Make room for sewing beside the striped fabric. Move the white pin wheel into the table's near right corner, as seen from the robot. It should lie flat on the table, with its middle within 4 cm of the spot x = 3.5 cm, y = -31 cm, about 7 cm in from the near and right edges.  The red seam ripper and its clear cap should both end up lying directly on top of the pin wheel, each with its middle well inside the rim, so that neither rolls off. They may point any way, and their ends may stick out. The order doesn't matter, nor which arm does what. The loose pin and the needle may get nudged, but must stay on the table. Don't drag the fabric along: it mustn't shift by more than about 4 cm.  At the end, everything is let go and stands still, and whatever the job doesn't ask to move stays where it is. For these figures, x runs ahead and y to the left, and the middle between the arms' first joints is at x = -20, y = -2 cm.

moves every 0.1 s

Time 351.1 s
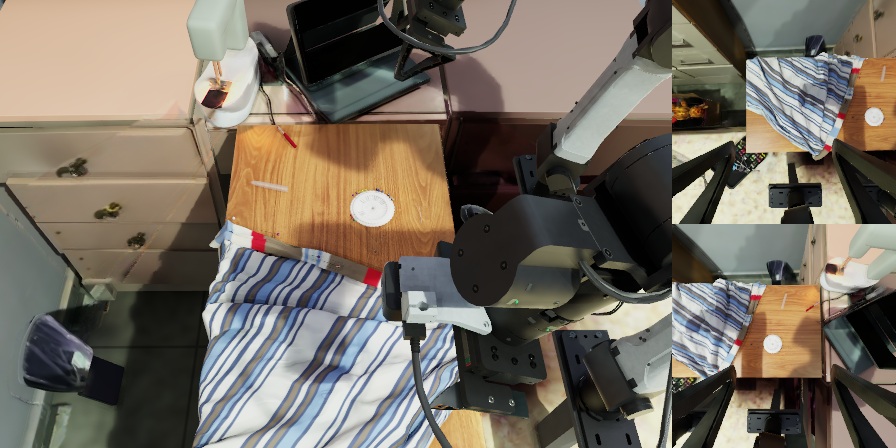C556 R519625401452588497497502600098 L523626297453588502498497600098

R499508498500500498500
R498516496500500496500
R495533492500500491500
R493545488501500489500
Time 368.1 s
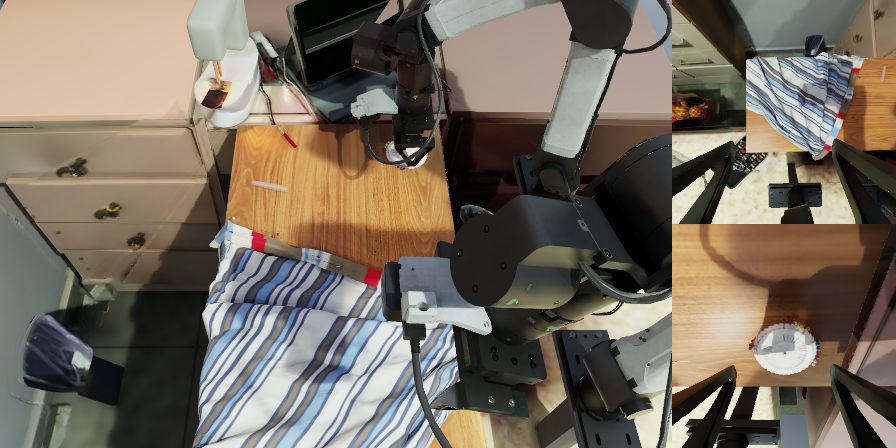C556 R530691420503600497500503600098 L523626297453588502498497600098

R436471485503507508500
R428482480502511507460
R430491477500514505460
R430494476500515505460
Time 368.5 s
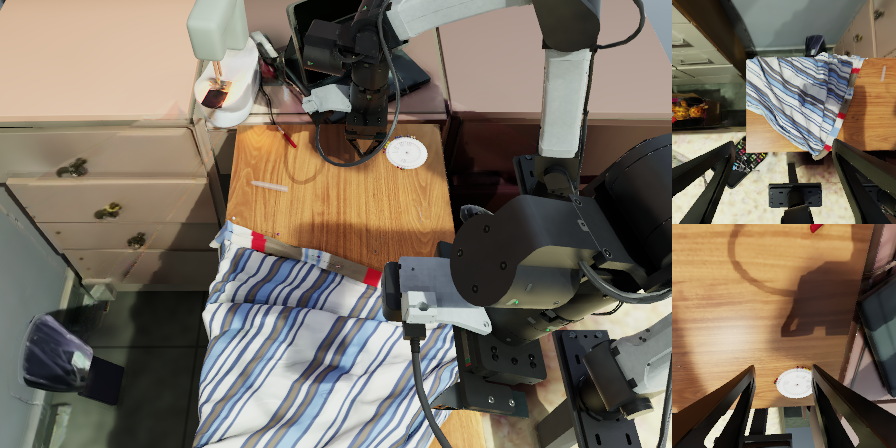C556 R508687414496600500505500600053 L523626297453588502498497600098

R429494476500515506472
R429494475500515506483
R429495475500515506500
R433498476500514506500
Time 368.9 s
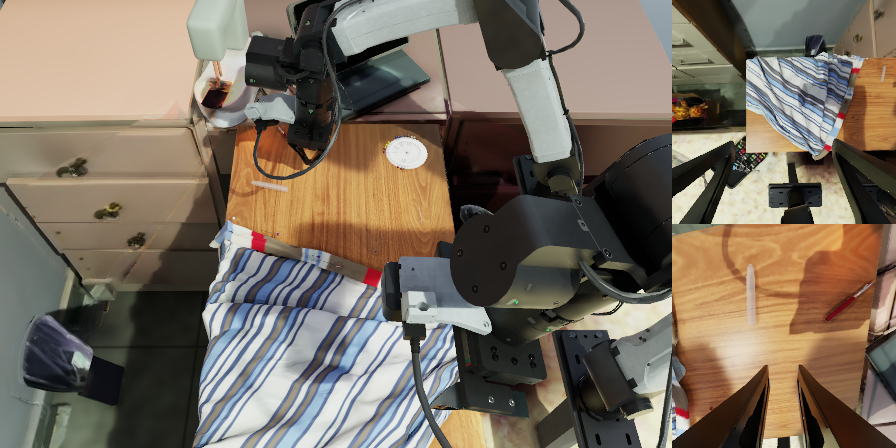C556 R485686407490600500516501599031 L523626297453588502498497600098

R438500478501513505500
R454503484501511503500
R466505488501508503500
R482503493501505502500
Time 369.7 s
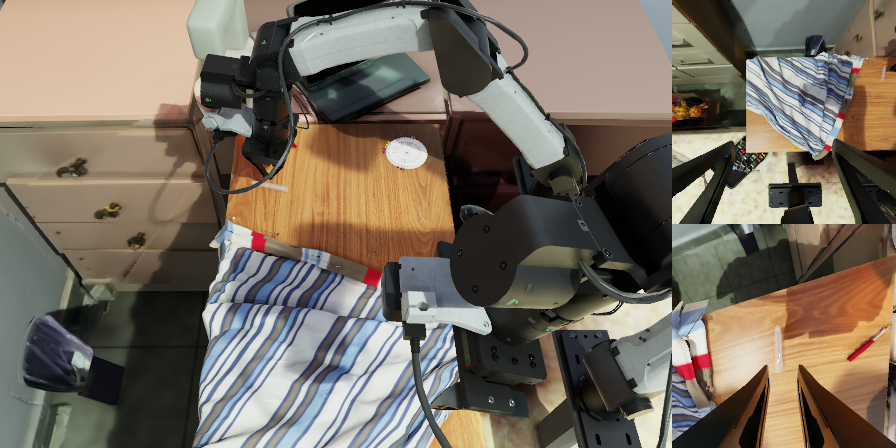C556 R470689402488599502526502597031 L523626297453588502498497600098

R495498495
R496499496
R497499497
hold
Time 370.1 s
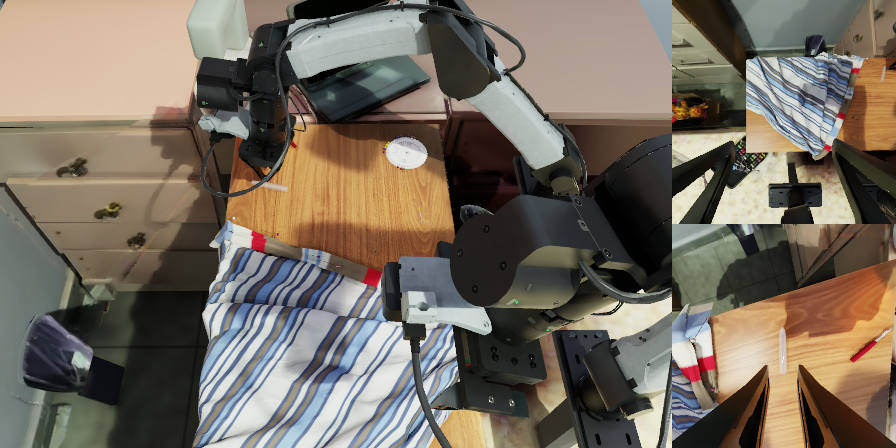C556 R469688401488599502526501596031 L523626297453588502498497600098

hold
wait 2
R501510500
R501521499
R503528499
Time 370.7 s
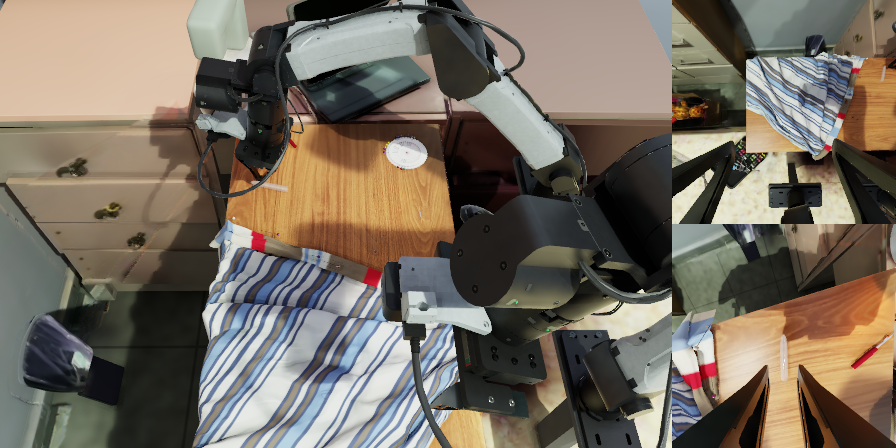C556 R467690401485599503527502596031 L523626297453588502498497600098

R509532499499499496500
R510527499499499496500
R509521499500499497500
R508515499
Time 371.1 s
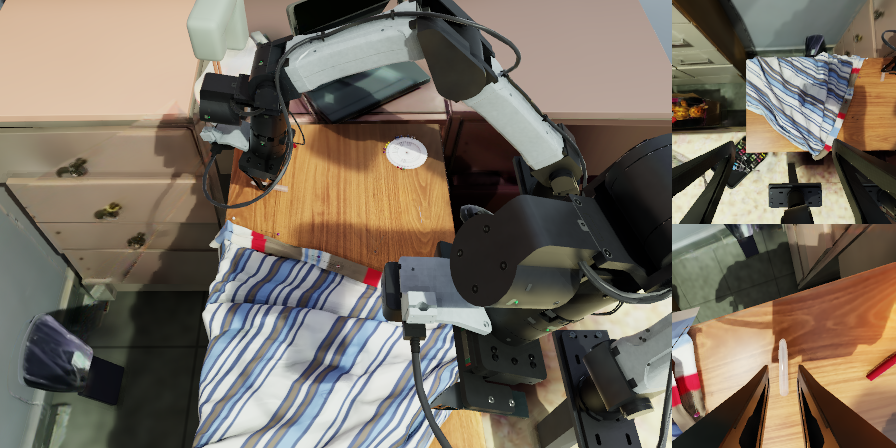C556 R468696401486599502527501596031 L523626297453588502498497600098

R507511499
R507509499
R507509499
R507509499
R507509499
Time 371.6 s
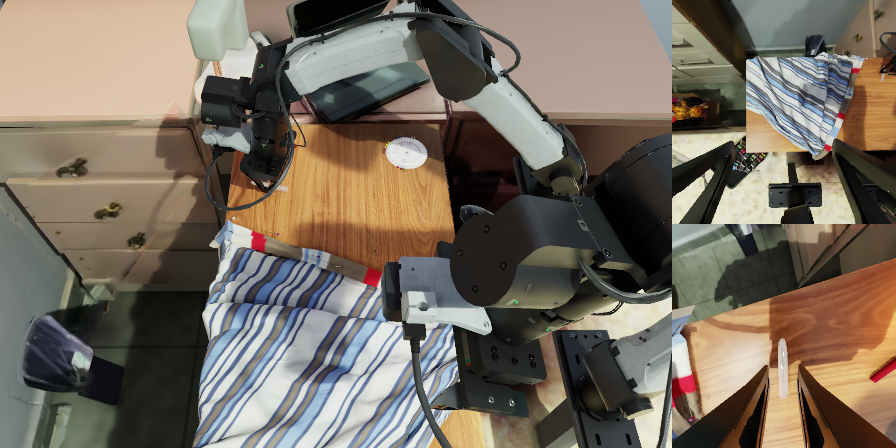C556 R469697401487599502527501596031 L523626297453588502498497600098

R505506499
R502502500
R501501500
hold
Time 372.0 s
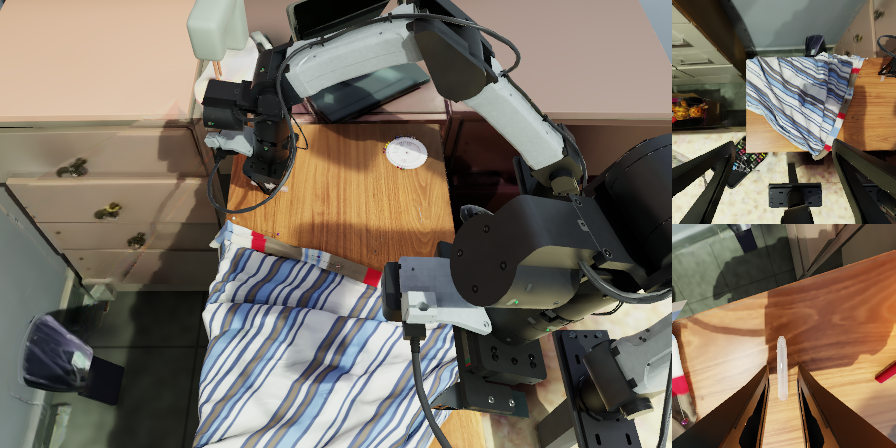C556 R470699401488599502526501596031 L523626297453588502498497600098

hold
hold
hold
R499498500500500500470
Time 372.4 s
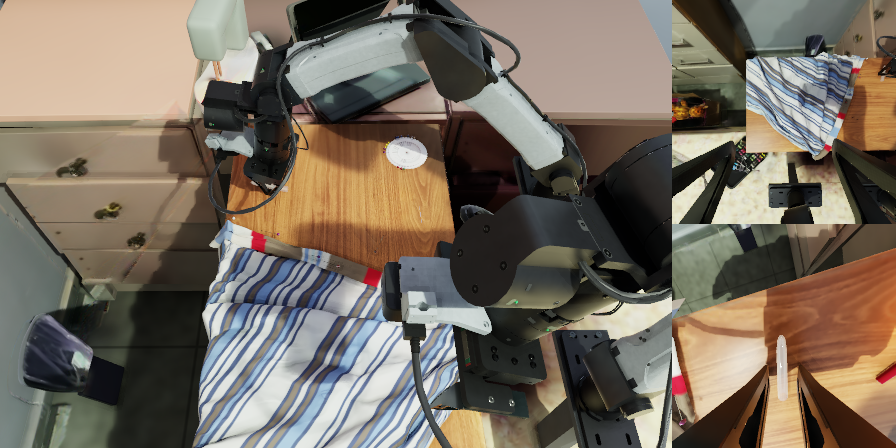C556 R470699401488599502526501597020 L523626297453588502498497600098

R499498500500500500470
R499498500500500500491
R499498500500500501494
R499498500500500501494
R499498500500500500494
hold
hold
R499498500
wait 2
R499498500
R498498500
R498498500
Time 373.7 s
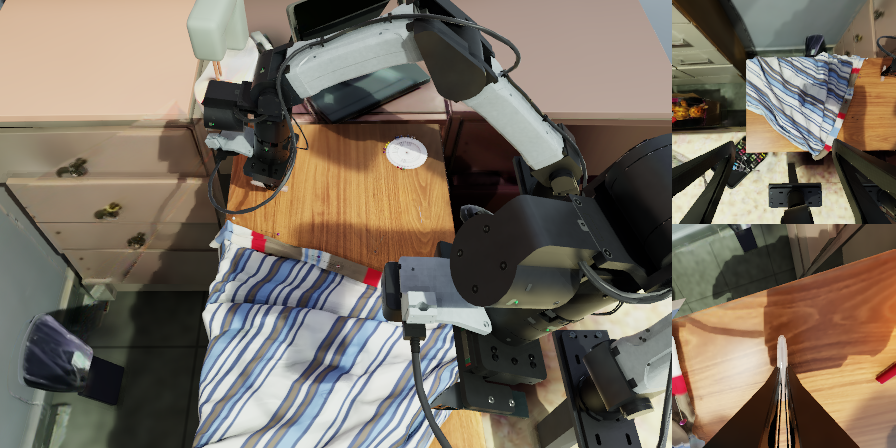C556 R470699401488599502526501597007 L523626297453588502498497600098

R498498500
hold
hold
R500493500
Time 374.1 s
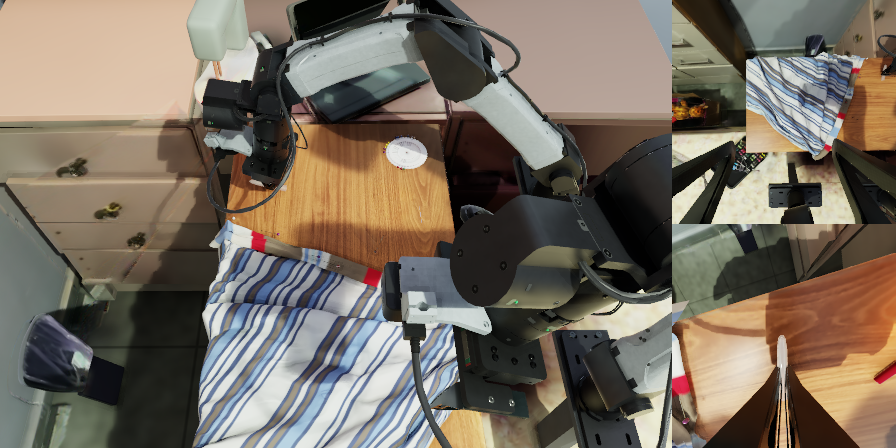C556 R469698401488599502526501597007 L523626297453588502498497600098

R501486500
R507474503500499501494
R512464506500498502494
R532459514500495503494
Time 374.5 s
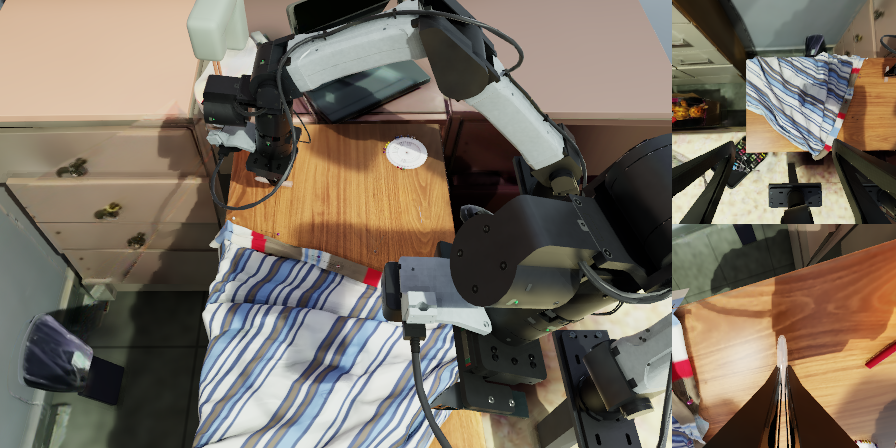C556 R473694401491600502524500597007 L523626297453588502498497600098

R549457522499493505494
R566469529499492503494
R570483531499491503494
R573496527498489501494
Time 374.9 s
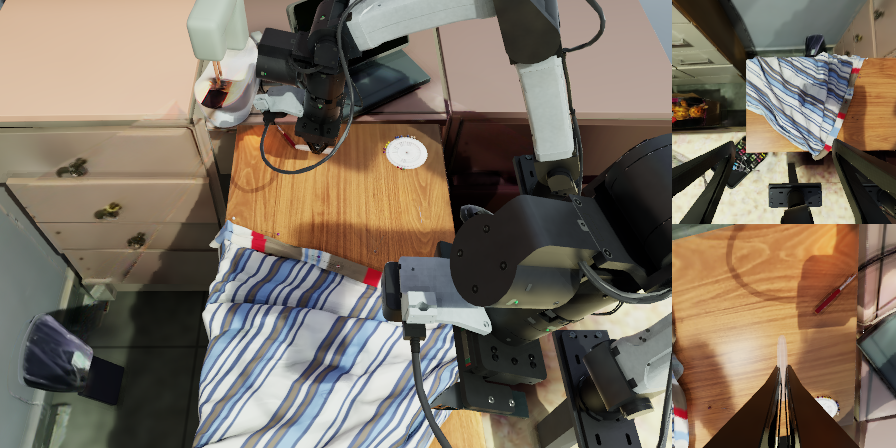C556 R493684410488599503518499598007 L523626297453588502498497600098

R573501524498487500494
R572505523498487501494
R571507522498486501494
R566514519498487501494
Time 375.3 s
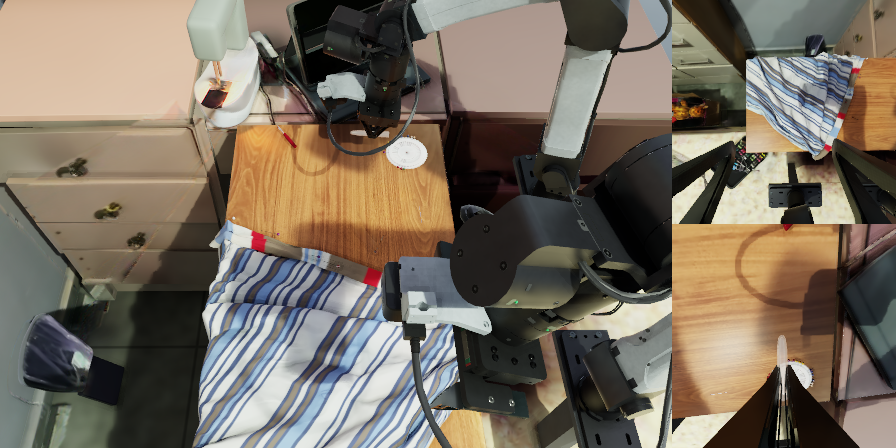C556 R517685420489599502509499600007 L523626297453588502498497600098

R559520516498488502494
R542525508497491501494
R529527502497493501494
R515523497497495501494
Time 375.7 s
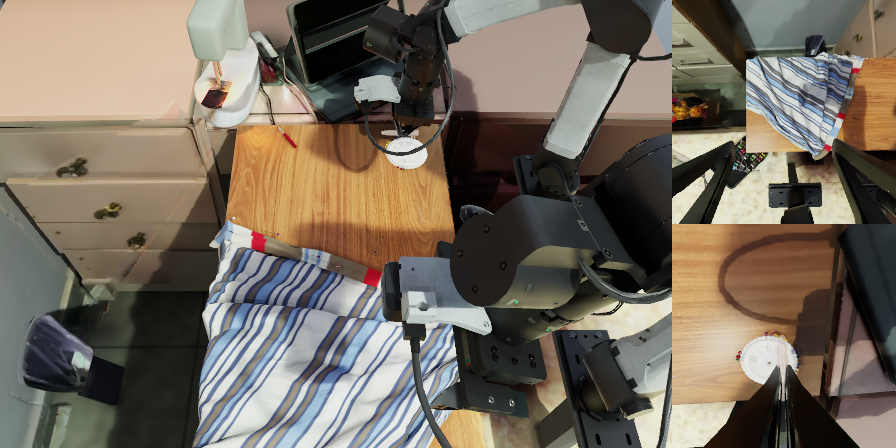C556 R529692426488599502502498600007 L523626297453588502498497600098

R512520494496497501494
R508515494496499501494
R508515493496500500494
R508512493496500500494
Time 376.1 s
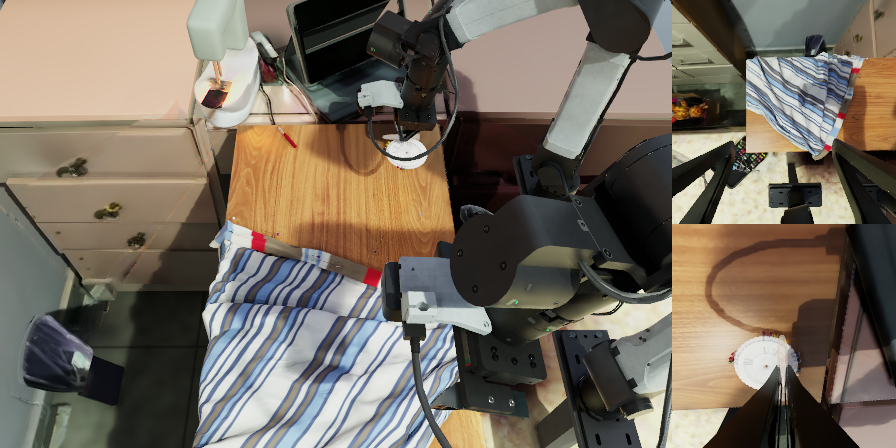C556 R529695426486599502500498600007 L523626297453588502498497600098

R509511493496500499494
R508510493496500499494
R508509494496501499494
R508509493496501499494
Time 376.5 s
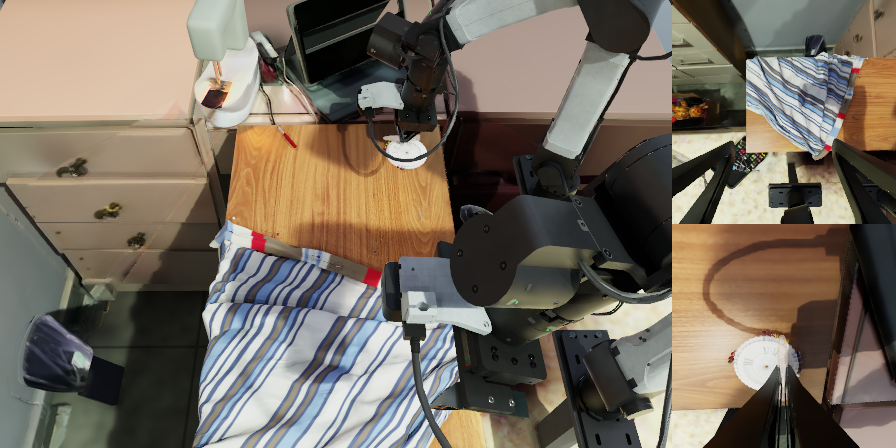C556 R530695426487599502499498600007 L523626297453588502498497600098

R508509494496501499494
R506507495497501500494
R503504497
R501502498
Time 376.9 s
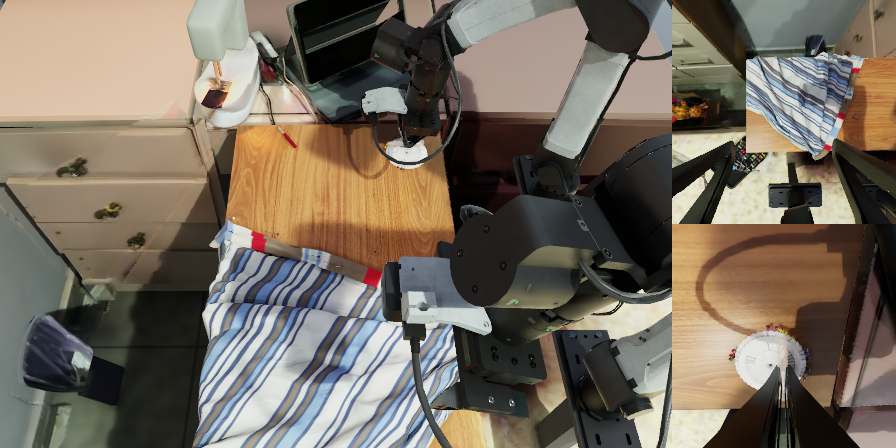C556 R532697424487599499500501600007 L523626297453588502498497600098

hold
hold
hold
hold
R500499500500500500515
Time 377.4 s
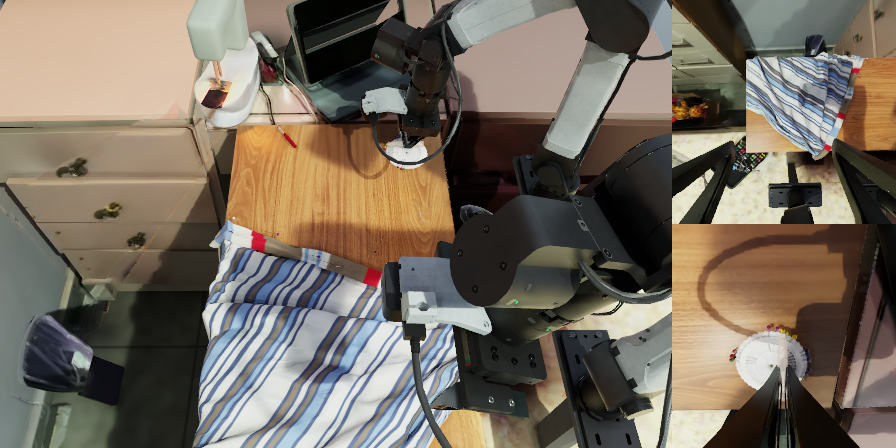C556 R531697424487599498500502600009 L523626297453588502498497600098

R500499500500500500515
R500496500500500500511
R500494500
R500486500
